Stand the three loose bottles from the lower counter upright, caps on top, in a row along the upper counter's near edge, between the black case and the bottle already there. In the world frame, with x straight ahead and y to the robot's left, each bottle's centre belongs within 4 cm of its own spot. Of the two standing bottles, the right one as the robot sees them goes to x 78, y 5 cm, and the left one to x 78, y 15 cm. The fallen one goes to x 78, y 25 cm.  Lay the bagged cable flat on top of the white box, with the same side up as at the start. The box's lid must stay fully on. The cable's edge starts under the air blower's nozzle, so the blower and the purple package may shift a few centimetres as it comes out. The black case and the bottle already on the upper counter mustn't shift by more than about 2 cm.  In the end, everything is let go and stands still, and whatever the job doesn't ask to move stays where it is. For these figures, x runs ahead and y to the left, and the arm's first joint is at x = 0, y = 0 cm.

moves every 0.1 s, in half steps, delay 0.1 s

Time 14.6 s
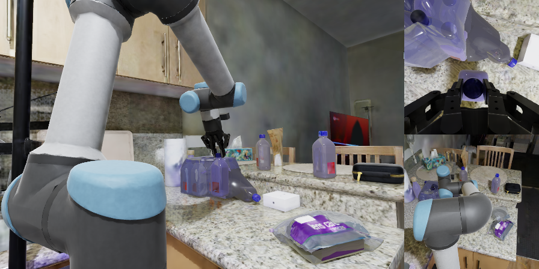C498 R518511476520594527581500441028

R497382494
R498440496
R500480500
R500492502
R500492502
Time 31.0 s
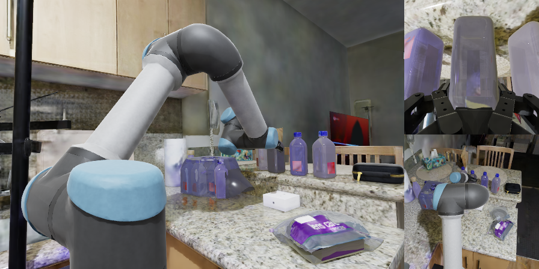C498 R586512494578553534460500591064

R475482489500502500506
R475482489
R473482489
R473482489
R470482487
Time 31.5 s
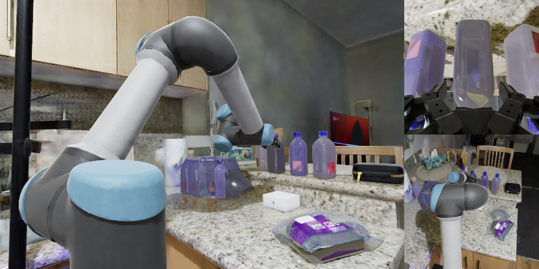C498 R581509492578553534460500592076

R479486490
R479486490
R479484490
R473482489
R471482489
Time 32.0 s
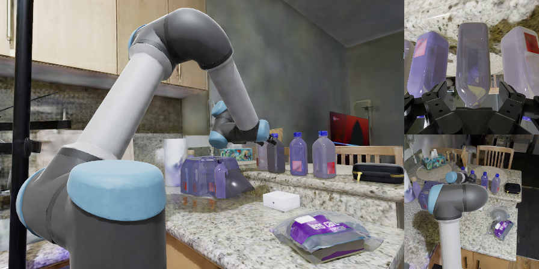C498 R576505489578553534460500592076

R470482487
R470482487
R472482487
R479488492
R489492495
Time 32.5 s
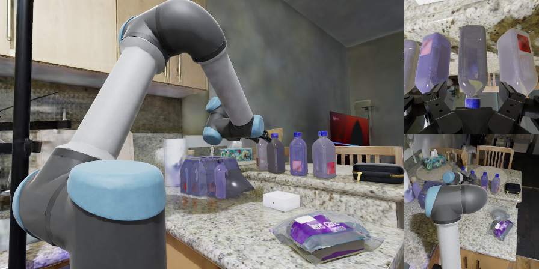C498 R571501487578553534460500592076

R496498498
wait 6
R506506495496498500500
R524524481486496505500
R548550461473494513500
R569574434460490520500
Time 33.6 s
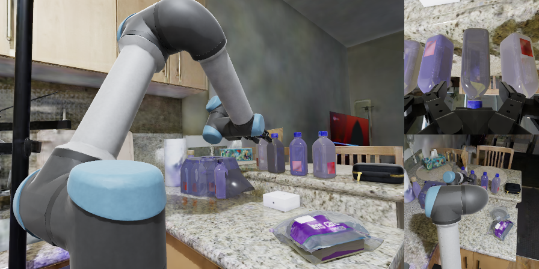C498 R572504485576556532459504591076

R581594411453486527500
R583606387449482536500
R575614367450480543500
R561612353453478551500
R542604347460478557500
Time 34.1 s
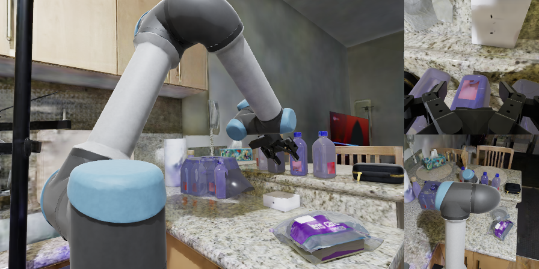C498 R589526461554583514443524579076

R524592349470480557500
R505576357480482554500
R493560372487484552500
R487542395495488545500
R486528423498492534500
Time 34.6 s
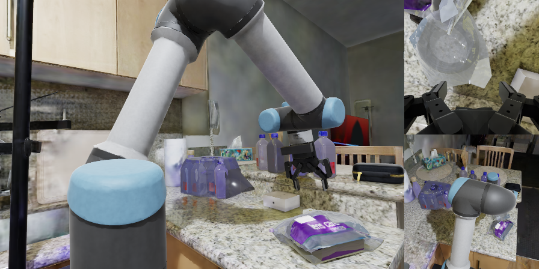C498 R592545428512599500424509565076

R491516453500496520500
R496506480501498508500
R499502494
hold
hold
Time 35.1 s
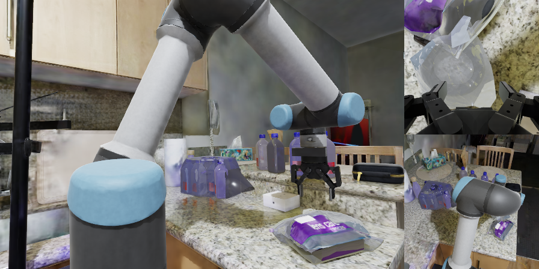C498 R590548420500600500422500563076

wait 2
R494532499
R477592496
R467616493
R475578495
R492526499
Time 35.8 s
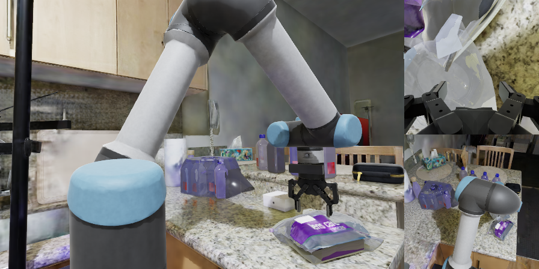C498 R586562419501600500422500562076

R498506500
R498506500
R498506500
R498504502
hold
hold
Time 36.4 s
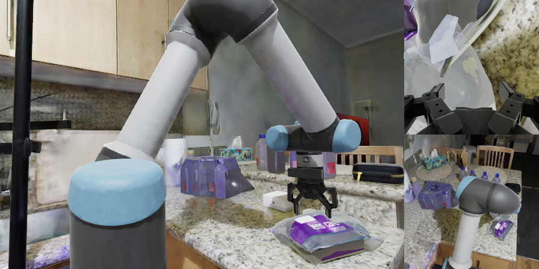C498 R586563419500600500422500562076

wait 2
R500500500500498500460
R500500500500498500460
R500500500500500500460
R500500500500500500460
R500498500500500500460
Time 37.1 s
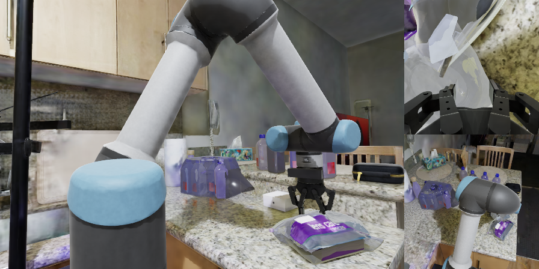C498 R586564419500600500422500562038

R500498500500500500468
R500498500500500500480
R500498500500500500480
R505496512500500500480
R508494521
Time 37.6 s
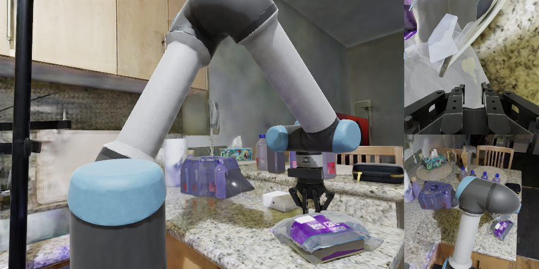C498 R586563419500600500422500562020

R509492531
R509492529
R509492531
R509494529
R509488525
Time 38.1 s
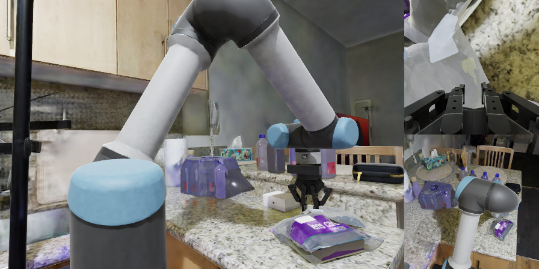C498 R588562426500600500422500562020

R506480519
R506474517
R505476514
R505472510
R503466506
